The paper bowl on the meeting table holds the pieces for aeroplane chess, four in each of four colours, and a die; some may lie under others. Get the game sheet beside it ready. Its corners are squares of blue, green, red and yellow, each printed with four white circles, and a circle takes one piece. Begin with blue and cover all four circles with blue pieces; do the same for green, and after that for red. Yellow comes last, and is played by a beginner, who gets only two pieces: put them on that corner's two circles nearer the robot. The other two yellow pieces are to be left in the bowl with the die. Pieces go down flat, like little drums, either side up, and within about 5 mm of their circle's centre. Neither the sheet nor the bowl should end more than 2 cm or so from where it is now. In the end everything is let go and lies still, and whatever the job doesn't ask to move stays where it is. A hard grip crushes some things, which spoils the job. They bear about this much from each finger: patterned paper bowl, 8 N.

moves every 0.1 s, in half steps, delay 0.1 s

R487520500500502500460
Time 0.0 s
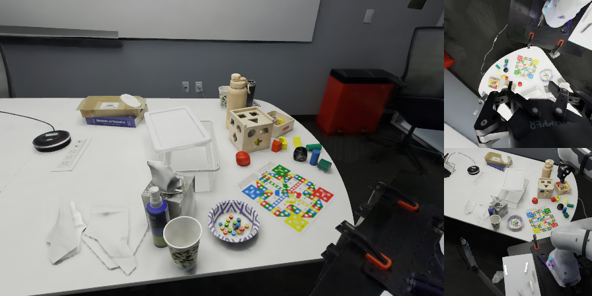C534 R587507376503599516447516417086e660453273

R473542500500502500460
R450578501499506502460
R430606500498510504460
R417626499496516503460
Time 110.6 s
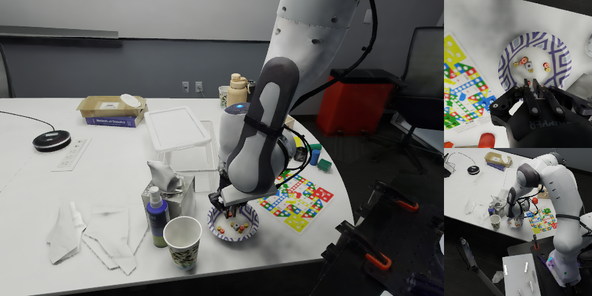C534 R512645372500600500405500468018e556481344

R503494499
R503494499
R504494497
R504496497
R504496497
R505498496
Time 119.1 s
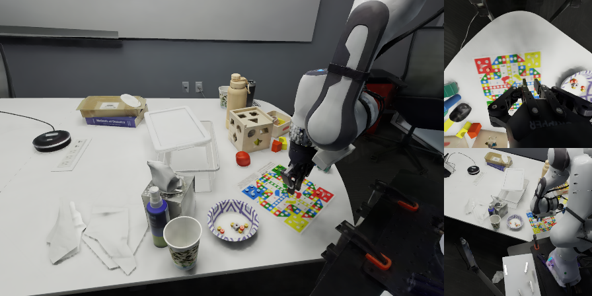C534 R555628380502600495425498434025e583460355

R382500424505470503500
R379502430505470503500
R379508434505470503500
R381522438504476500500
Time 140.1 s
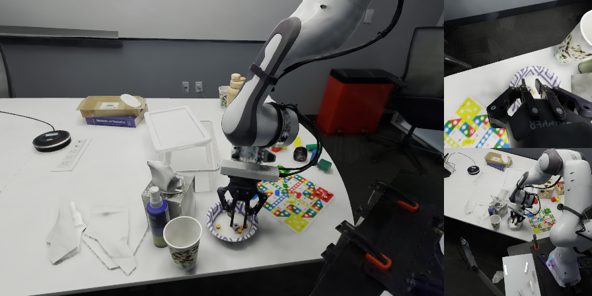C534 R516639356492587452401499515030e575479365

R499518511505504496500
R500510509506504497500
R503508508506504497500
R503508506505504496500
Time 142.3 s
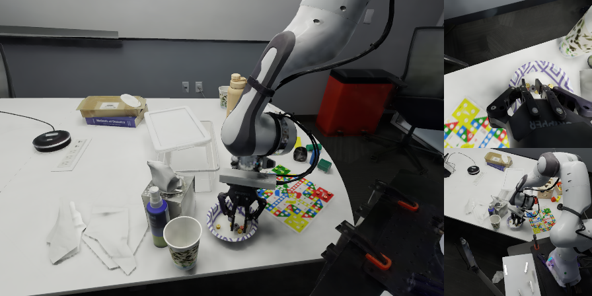C534 R517643357493589455401501517030e572483366

R495514504
R495510506
R493506505
R493506505
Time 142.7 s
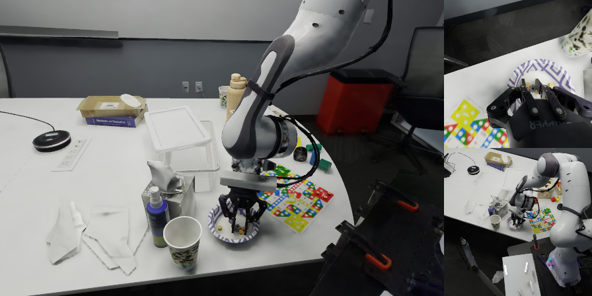C534 R518645357493589455401501517030e572484366

R493506505
R494504503
R496504503
hold
hold
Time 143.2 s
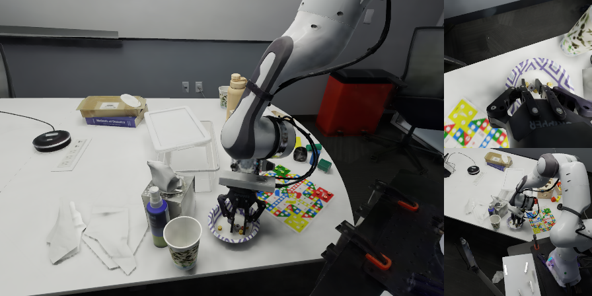C534 R517645357492589455402501517030e572485366

hold
hold
hold
R495502506
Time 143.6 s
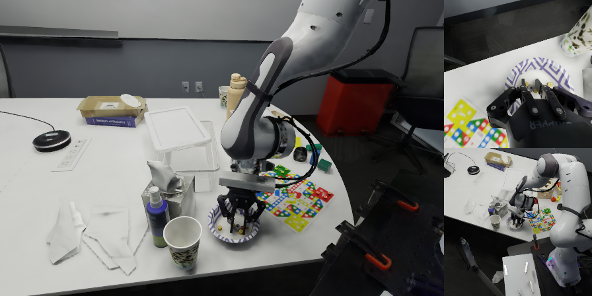C534 R517645357492589455401500517030e572485366

R489504512
R482504518
R479504518
R479504518
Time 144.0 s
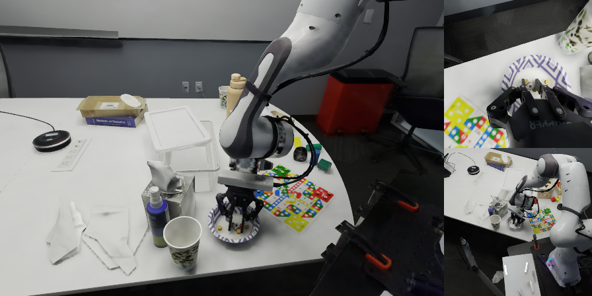C534 R515646360491589455401499517030e572486367

R478502516
R485498508
R490494502
R497482496
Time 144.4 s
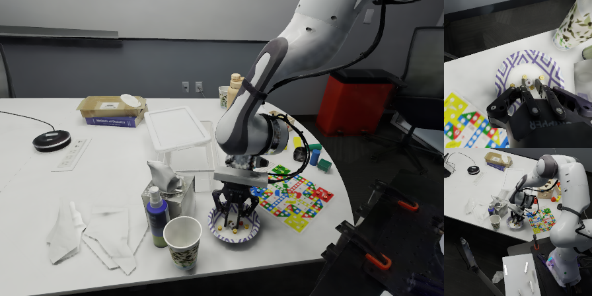C534 R512646363490589455401498517030e572487367

R499468493
R501458494
R503448495
R506446497506506492500
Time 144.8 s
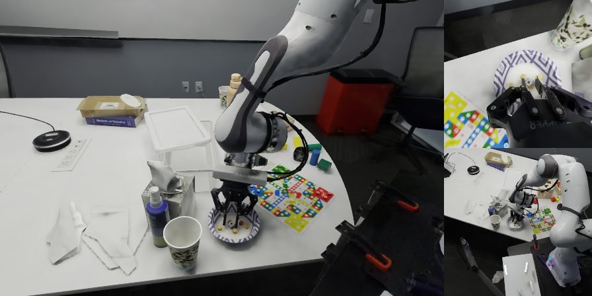C534 R511644364490589455401498517030e572486366

R512446499514512487500
R520450501525518482500
R524454506538520479500
R525458509547524479500
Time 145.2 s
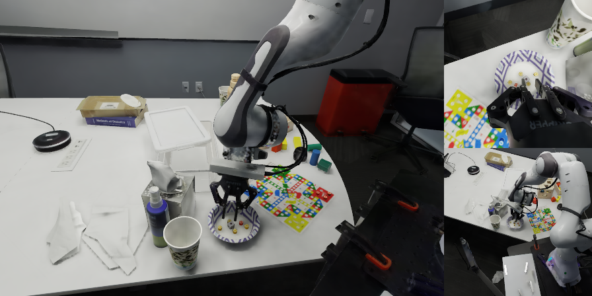C534 R511640366492593463402501522030e569481361

R528460510550524481500
R529462513551526484500
R532464517548526487500
R531466518537522490500
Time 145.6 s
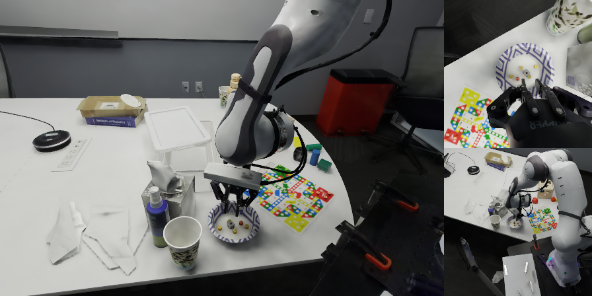C534 R513638370498599488405502532030e562476348

R530468520526520493500
R524470515515514497500
R520474508510512498500
R515476501504508500500
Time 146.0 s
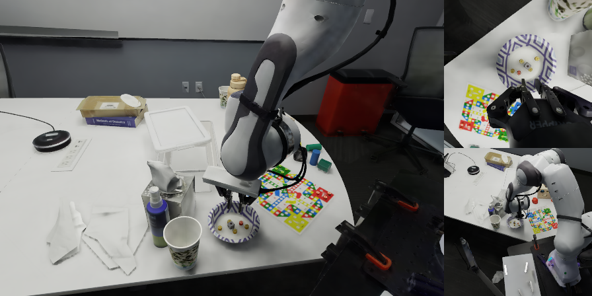C534 R515637373500600498407501538030e558474339

R512476495503506499500
R509478491
R510478489
R507480490
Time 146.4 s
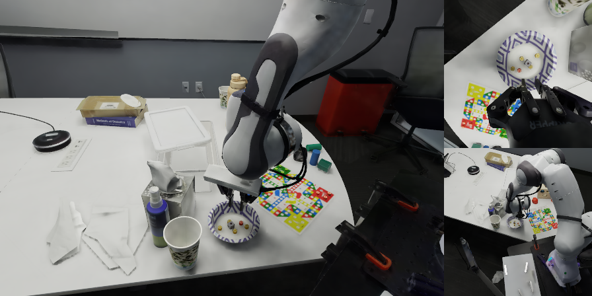C534 R516636373500600499408501539030e559473339

R506484492
R505490496
hold
hold
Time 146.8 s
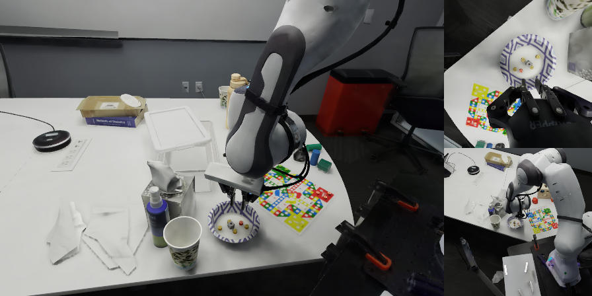C534 R517633372500600499409501540030e559471337

R498506504
R496506503
R496506503
R496506503
R496506503
R496506503
R496506503
R496506503
R496506503
R496506503
R496504503
R496504503
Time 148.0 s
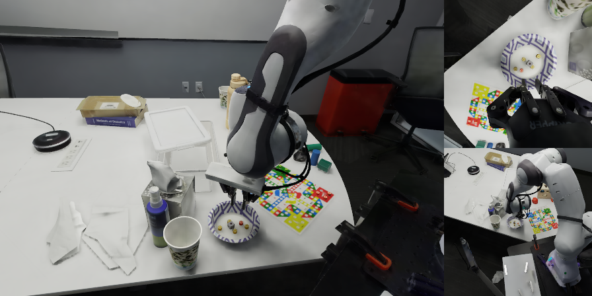C534 R517634372501600500409501540030e560471337

R497502501
hold
hold
hold
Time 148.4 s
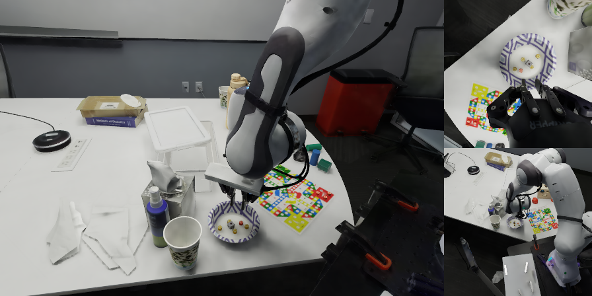C534 R517634372500600500408501540030e559472338

hold
R503502495500482500488
R506506488499466502488
R509510482499438502492
R513512480499418502500
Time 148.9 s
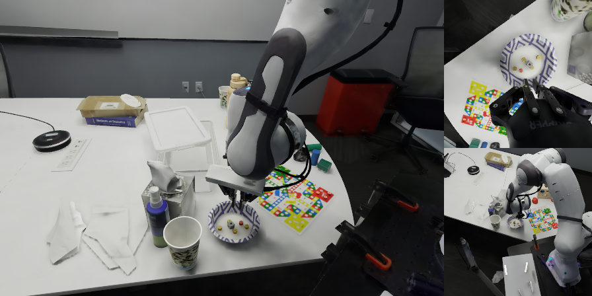C534 R516635371500600500404500527018e559472339

R518512478499404502500
R518510478498398499500
R518510478498402499500
R517512477497406501500
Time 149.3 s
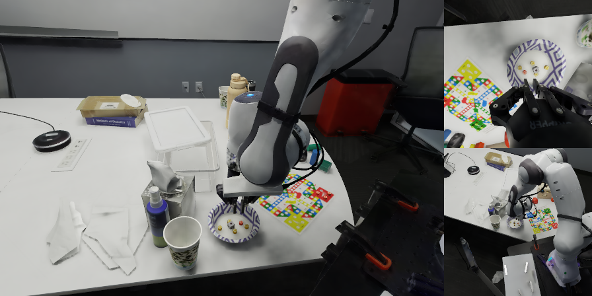C534 R518637369501600500402501479019e560473342

R516518479497434501500
R514526482497458501500
R514532487499478502500
R507534490499488502500
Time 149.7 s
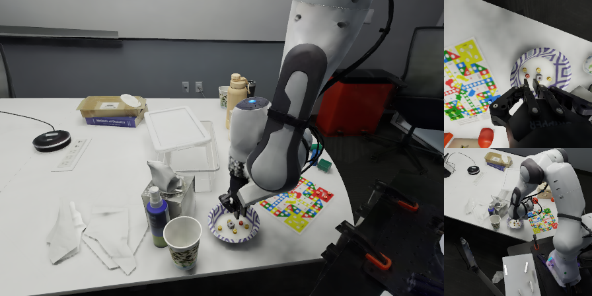C534 R519641367501600500411501454019e560476344

R504526493499492502500
R501516498
R497506501
hold
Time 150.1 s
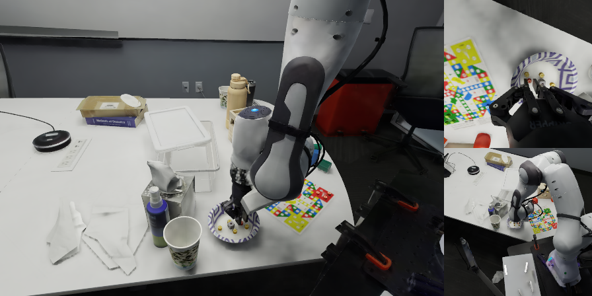C534 R520644366501600500412501452019e559478345

hold
hold
hold
hold
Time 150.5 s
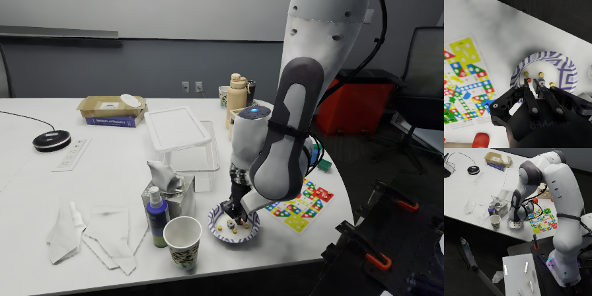C534 R520644366500600500413500451019e559478345

hold
hold
hold
hold
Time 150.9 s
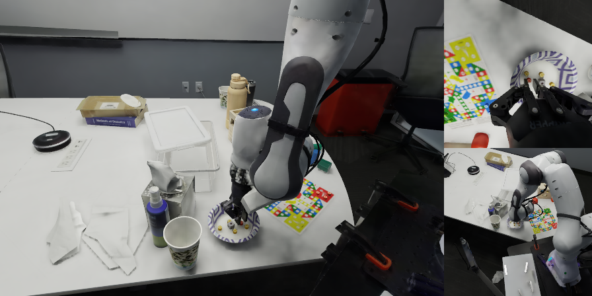C534 R520644366500600500413500450019e559479345

hold
R500504500
R497508501
R500512500
R501516498
R501514498
R500512500
R499508502
R497506501
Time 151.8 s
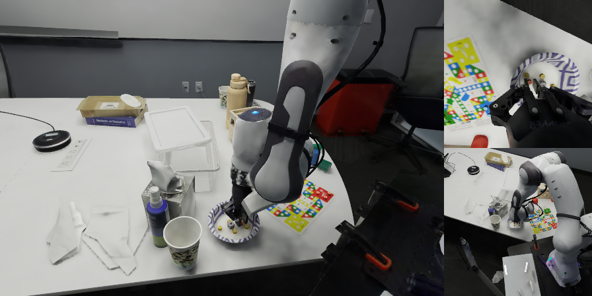C534 R520645366500600499413500450019e558480346

R497504501
R497504501
R499504502
hold
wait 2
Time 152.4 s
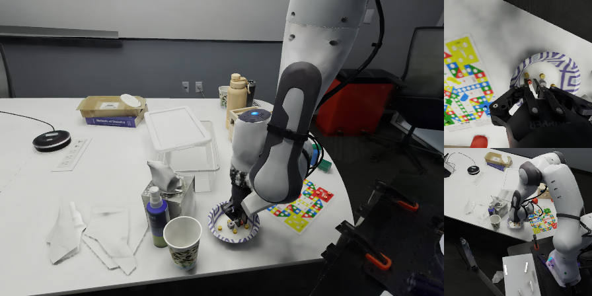C534 R520646366500600499413500450019e558480346

hold
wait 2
R500498500500502500481
R500498500500502500481
R500498500500502500484
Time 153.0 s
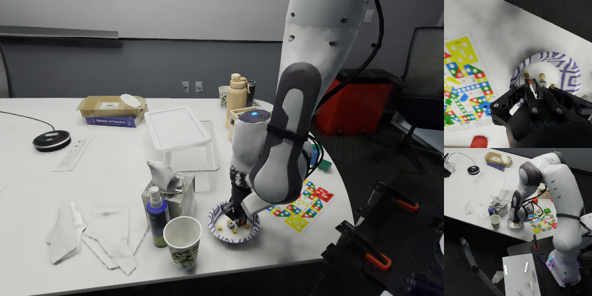C534 R520646366500600500413500450011e558480346

R500498500500502500489
R500474500500502500489
R500450500500502500489
R516414508
R538384513
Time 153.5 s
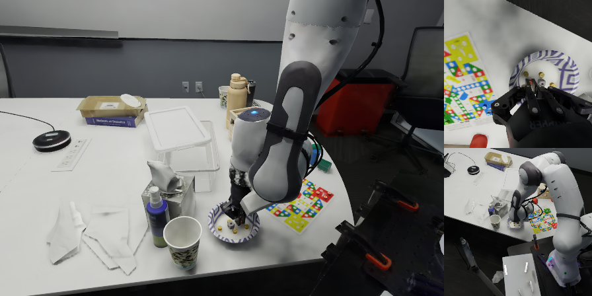C534 R518644367498600500413499451011e560477346

R584394528496500495490
R623416542493498492490
R649448551489494490490
R658472551488494489490
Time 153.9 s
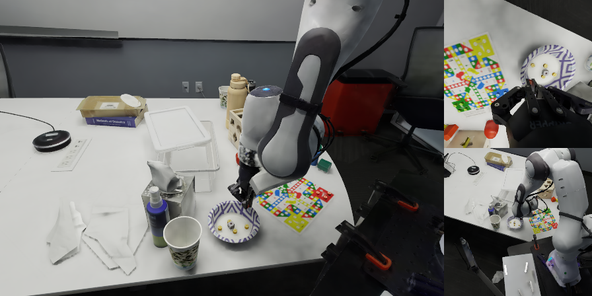C534 R529633375499600500412499452011e568469349

R653484548485492490490
R646488545485490490490
R639488545485490490490
R636486546485490490490
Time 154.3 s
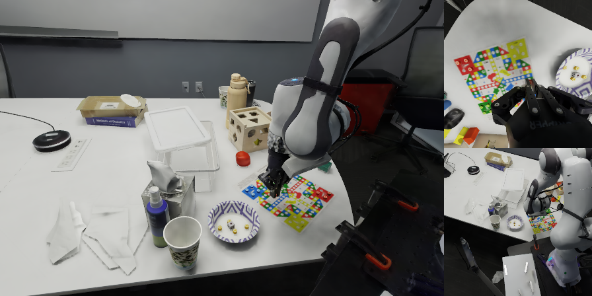C534 R551634386504600494413500451011e579467359

R633484547484490492490
R633484547484490492490
R631486551486490493490
R630488554486490493490
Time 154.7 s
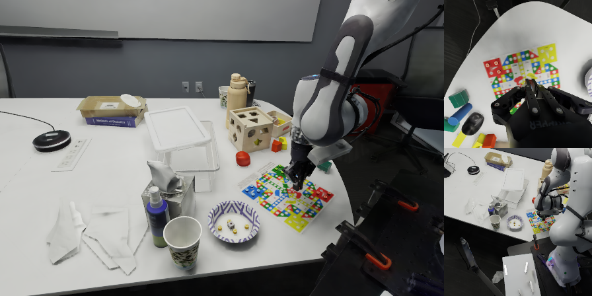C534 R571635395507599488414500449011e591467367

R624500556488492494490
R621514559489492494490
R590538543493492496490
R559562526493492496490
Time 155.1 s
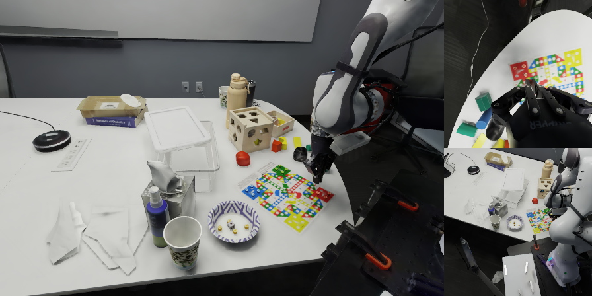C534 R589635404509598485415500448011e600469372

R528568508496494495490
R508566502497494496490
R498546504499494497490
R499526506499494497490
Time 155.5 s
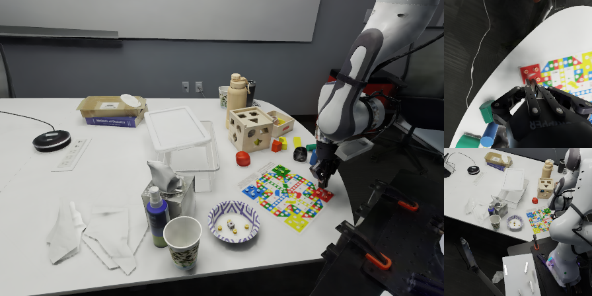C534 R593644404510598482415499447011e601474377

R501510507501494498490
R503502508
R503498504
R503498504
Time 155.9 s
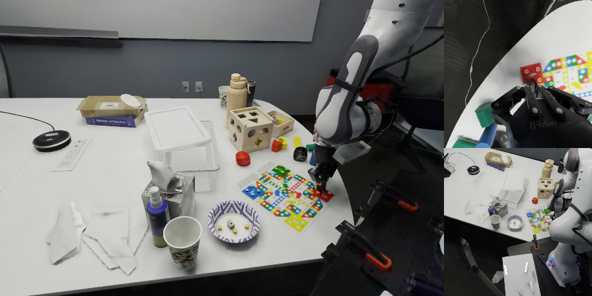C534 R592646405510598482415499447011e601477378

R504500502
hold
hold
hold
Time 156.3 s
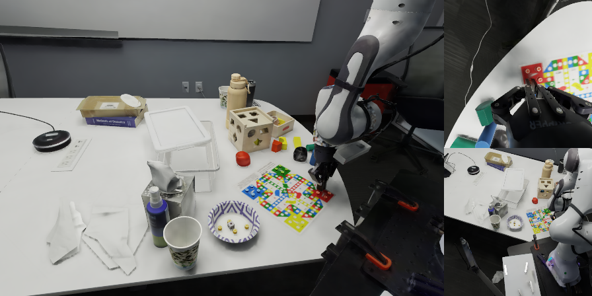C534 R593646405511598483417500445011e601477378

hold
hold
hold
R500500500500502500514
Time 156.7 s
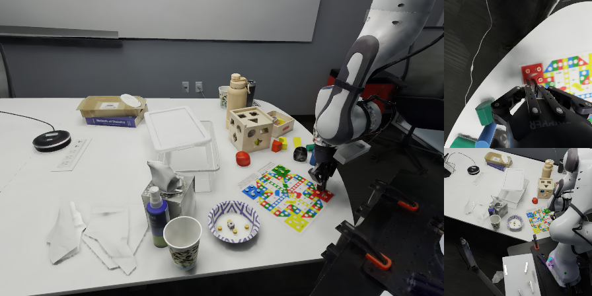C534 R593646405511598483417500445011e600477378

R500498500500502500508
R500476500500502500508
R500452500
R480418487
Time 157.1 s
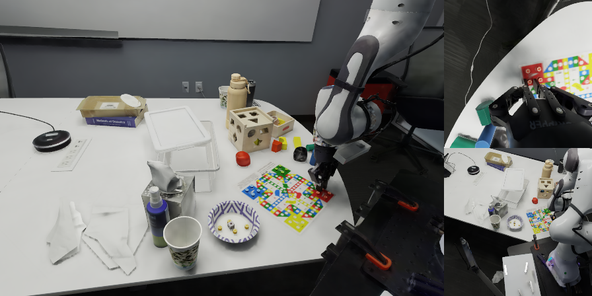C534 R593645406511598483417500445019e600475377

R460390468
R425398436500500500500
R395418411499500502500
R379448394501500503500
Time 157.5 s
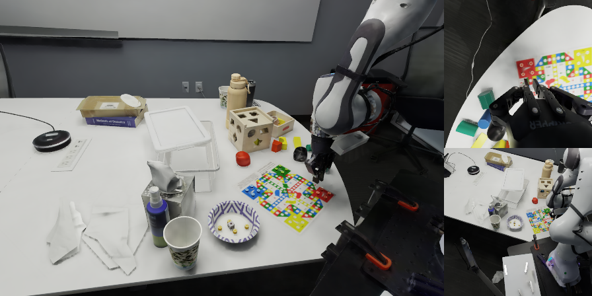C534 R583635404510599486418500443019e597469371

R375470389503500504500
R377484395506502505500
R377488402510502507500
R379490407510504507500
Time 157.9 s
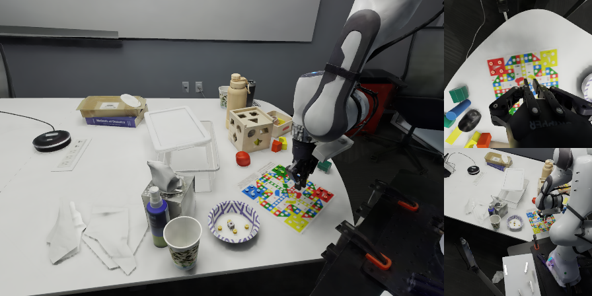C534 R563633389508599489419500441019e587465363

R380492410510504507500
R381494413510504507500
R382498416511504508500
R383502416510502507500
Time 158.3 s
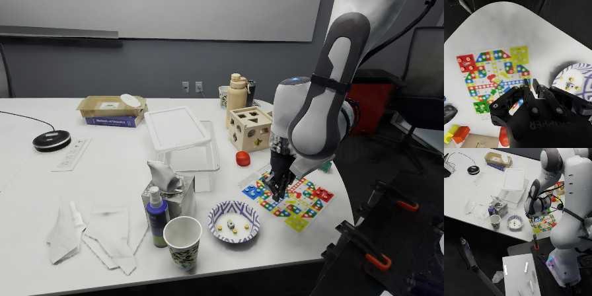C534 R543632376504600495420500440019e576465354

R383506421508502506500
R381512426506504505500
R376518431505504503500
R403544449504504502500
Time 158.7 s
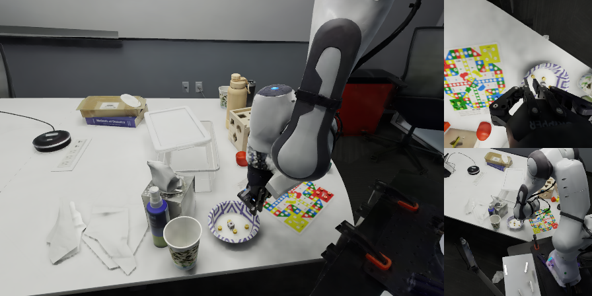C534 R522632361500600499421499439019e565468343

R430566466
R466574487501506498500
R487574502499506497500
R495552509501506498500
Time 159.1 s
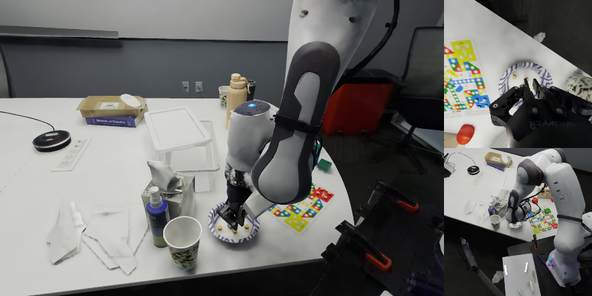C534 R516640357500600500421500438019e558474339

R497532510500506500500
R495514506500506500500
R495504502
R496502500
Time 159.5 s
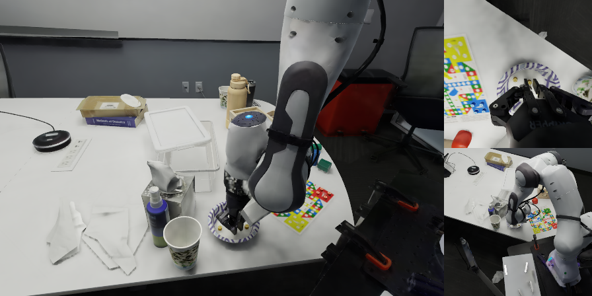C534 R516644358500600500421500439019e556478340

hold
hold
hold
hold
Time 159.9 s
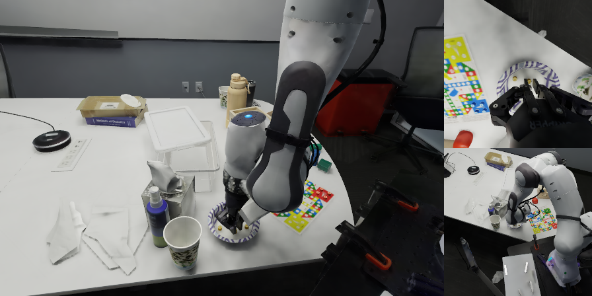C534 R515644358500600500420500440019e556478340

hold
hold
hold
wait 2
R500498500500500500512
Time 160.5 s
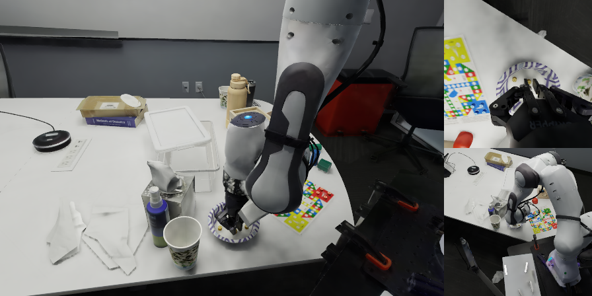C534 R515644358500600500419500441019e556478339

R500498500500500500512
R500502500500500500509
R500508500
R500512500
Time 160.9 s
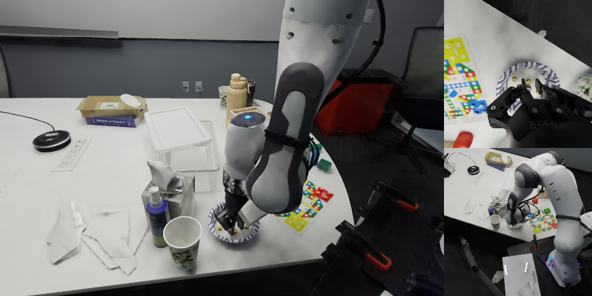C534 R515644358500600500419500441031e556479339

R503516499
R501512498
R500508500
R497504501
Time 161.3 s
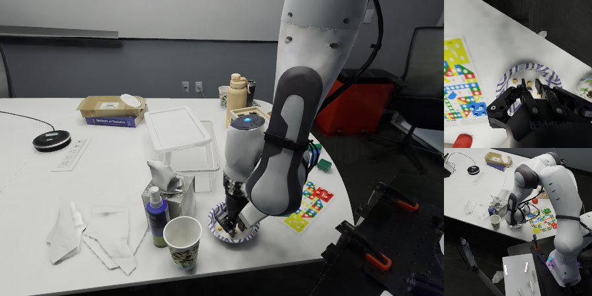C534 R516646358501600500419501441031e555480340

hold
hold
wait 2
R497500501499500502469
R497500501499498502469
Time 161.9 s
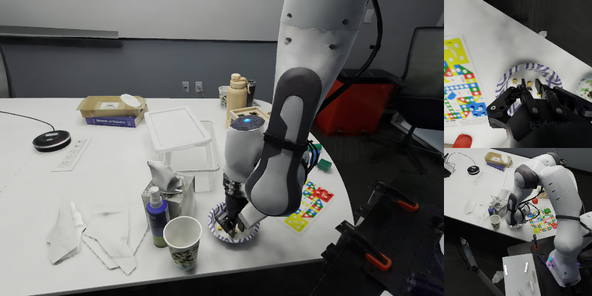C534 R516646358501600500419501441027e555480340

R498500499499498502472
R500500500499500502482
R502500501500500500489
R502500501500500500489
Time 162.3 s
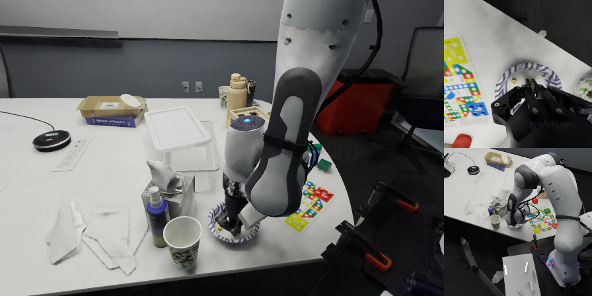C534 R515646358500600500419500441011e555480340

R502474501500500500489
R502450501
R526416507
R553388510496498498490
R605398514494496495490
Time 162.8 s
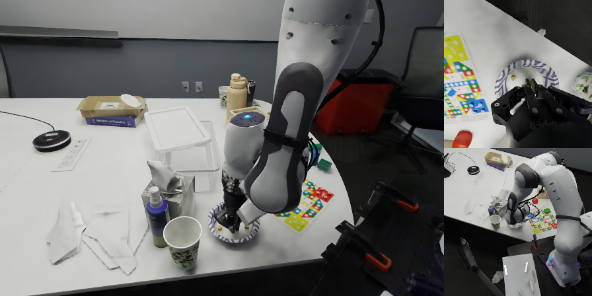C534 R515641359499600501419499441011e558476341

R646420518491496491490
R671446519489496487490
R679466517487494486490
R672474516486492488490
